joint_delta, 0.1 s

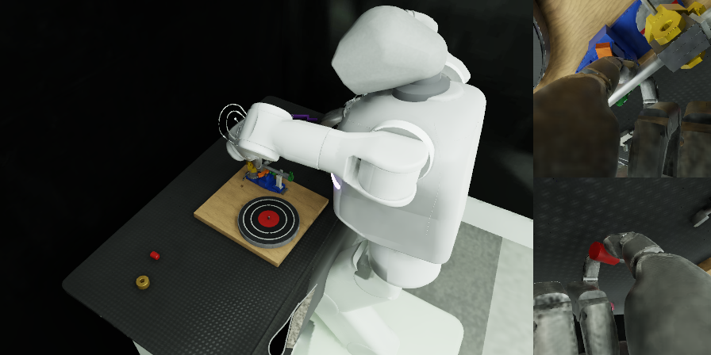R joints 116 -60 -84 103 -86 -41 -24, 342 -341 40, 11 16 -98, -96 29 -6, 14, tips -39 -86 193, -37 -105 192, -21 -77 97, -3 -80 91, 17 -87 79. L joints 100 -4 -47 63 -121 -30 20, 446 -48 99, 23 -4 -97, -2 -100 4, 10, tips -40 91 190, -39 107 190, -20 80 101, 0 82 92, 19 85 84. Camera -75 837 1086, 35 -61 -71, -86 -51 1

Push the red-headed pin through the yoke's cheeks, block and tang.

R533490483515494511499486 L500500500500500500500490t500500500i500500500
